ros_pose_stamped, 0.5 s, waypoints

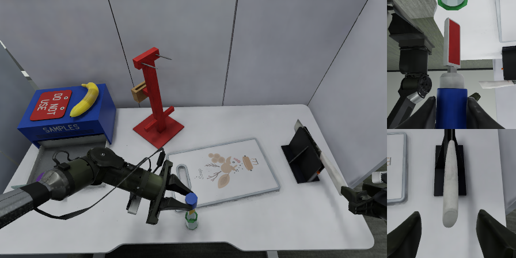R 208 -409 183, 73 8 -68, 12 -99 1, 48. L 177 14 197, -14 -84 -52, 99 -17 0, 28. Camera -11 -10 699, 63 2 -78, 1 -100 -2
right_pose: {position: {x: 0.2079, y: -0.4088, z: 0.1827}, orientation: {x: -0.915, y: -0.056, z: -0.398, w: 0.021}}
right_gripper: {position: 0.0484}
left_pose: {position: {x: 0.1770, y: 0.0142, z: 0.1974}, orientation: {x: 0.665, y: 0.563, z: -0.374, w: 0.318}}
left_gripper: {position: 0.0276}

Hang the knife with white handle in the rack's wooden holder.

right_pose: {position: {x: 0.2401, y: -0.4066, z: 0.1378}, orientation: {x: -0.915, y: -0.057, z: -0.399, w: 0.021}}
right_gripper: {position: 0.0495}
left_pose: {position: {x: 0.1770, y: 0.0142, z: 0.1976}, orientation: {x: 0.665, y: 0.562, z: -0.374, w: 0.318}}
left_gripper: {position: 0.0173}
